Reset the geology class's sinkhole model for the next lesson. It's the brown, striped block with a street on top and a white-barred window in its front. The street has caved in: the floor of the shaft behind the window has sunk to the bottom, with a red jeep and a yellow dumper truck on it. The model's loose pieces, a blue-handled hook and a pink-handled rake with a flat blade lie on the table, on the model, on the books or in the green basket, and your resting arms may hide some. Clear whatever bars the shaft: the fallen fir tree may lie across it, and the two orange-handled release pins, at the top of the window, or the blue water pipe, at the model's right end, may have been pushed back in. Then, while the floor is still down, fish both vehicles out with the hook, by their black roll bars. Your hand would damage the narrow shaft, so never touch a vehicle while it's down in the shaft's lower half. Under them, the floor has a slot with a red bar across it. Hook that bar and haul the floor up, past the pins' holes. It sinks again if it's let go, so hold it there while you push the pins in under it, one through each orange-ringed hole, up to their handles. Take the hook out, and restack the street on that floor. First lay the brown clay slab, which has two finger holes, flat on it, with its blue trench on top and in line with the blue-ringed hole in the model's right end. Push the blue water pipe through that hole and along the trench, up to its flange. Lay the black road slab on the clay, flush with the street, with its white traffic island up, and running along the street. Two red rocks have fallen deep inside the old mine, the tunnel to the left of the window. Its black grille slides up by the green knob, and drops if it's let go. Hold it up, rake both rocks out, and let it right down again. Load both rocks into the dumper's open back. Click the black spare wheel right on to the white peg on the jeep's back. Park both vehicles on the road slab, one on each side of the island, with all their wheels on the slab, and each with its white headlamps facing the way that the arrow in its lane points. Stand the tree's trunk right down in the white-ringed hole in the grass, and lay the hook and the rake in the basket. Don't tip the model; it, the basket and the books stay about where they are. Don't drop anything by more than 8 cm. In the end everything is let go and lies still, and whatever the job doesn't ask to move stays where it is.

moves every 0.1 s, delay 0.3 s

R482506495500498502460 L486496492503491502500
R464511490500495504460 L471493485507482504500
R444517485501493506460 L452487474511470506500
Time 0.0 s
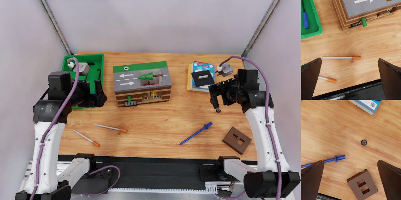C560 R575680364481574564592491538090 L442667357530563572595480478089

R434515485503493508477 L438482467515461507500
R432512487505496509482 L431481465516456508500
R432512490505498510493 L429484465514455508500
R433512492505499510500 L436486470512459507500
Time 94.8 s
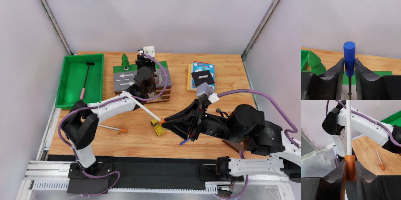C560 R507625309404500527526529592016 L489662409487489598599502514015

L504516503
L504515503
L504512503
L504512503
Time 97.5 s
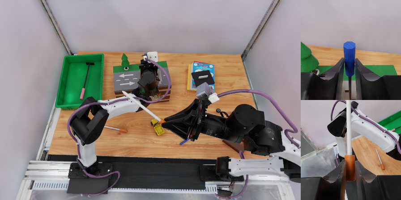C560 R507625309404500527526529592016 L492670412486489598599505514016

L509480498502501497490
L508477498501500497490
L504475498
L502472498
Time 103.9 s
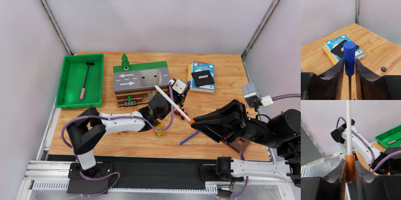C560 R526614305404485525520529594016 L540674374568490573573503432016

L486506508499502498490
L483506510
L483504508499502498490
L484501506499503497490
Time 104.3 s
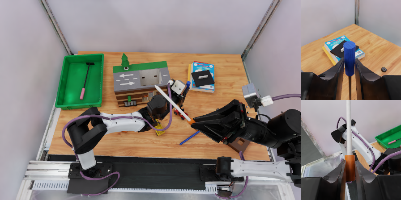C560 R526614305404485525520529594016 L539674376568489572573502432016

L489498501499503497490
L491497498500503496490
L493496495500503496490
L494496494500502496490
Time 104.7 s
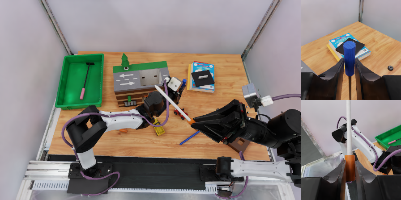C560 R526614305404485525520529594016 L535676380568490573573503432016

L493495495500502496490
L493495495500502496490
L494494496500501496490
L496491498501501496490
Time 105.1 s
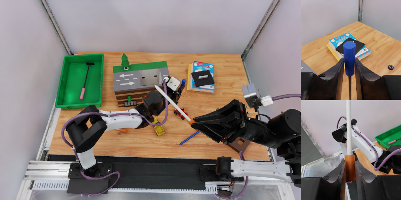C560 R526614305404485525520529594016 L535677380569491572573503431016

L498492499
L499497500
hold
L500503500
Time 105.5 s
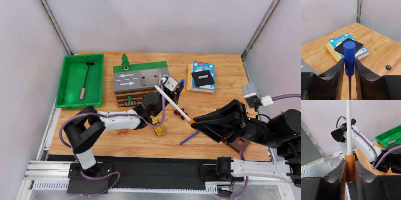C560 R526614305404485525520529594016 L534675379569488571572500430016

L500503500
L500503500
L500503500
L500503500
L500502500
L500502500
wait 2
L500490500
L500479500
L496462500
L492444499500501499490
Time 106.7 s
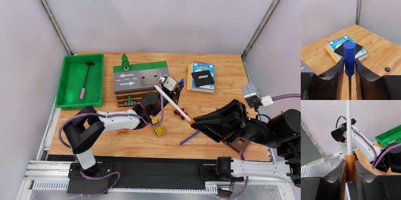C560 R526614305404485525520529594016 L534675379569488571572500430015

L475434497499504498490
L458436495497507499490
L447444492495509500490
L446452490493511501490
